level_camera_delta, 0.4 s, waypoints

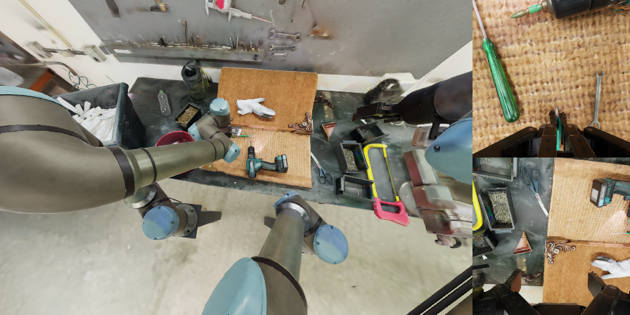R 391 349 265, 4 89 46, -100 -1 10, 88. L -87 716 387, 0 100 0, -30 0 -95, 6. Camera 758, -4 93 38, 100 5 0

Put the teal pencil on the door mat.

L499495500499500500522
